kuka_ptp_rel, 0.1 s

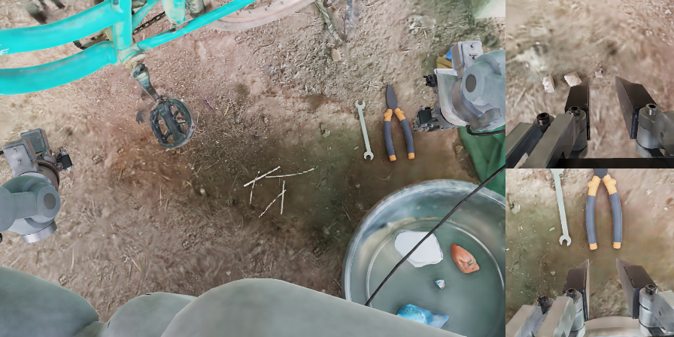R joints 28 69 -117 70 133 -32 3, 523 -175 160, 4 11 -99, 39 -92 -8, 26. L joints 57 -16 43 -91 -110 -22 -28, 281 542 77, 47 33 -82, 57 -82 0, 22. Camera 100 46 1192, 23 7 -97, 29 -96 0

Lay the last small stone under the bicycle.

END
